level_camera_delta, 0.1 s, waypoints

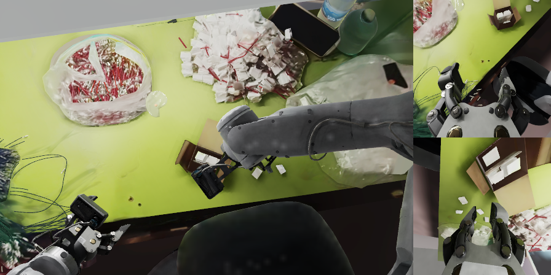R 73 1220 156, 0 100 -1, -61 0 80, 30. L -210 1177 18, 46 64 61, 80 0 -60, 82. Camera 1277, 0 99 16, 100 0 0

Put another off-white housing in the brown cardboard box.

R551510525501438500499 L500500500500500500499
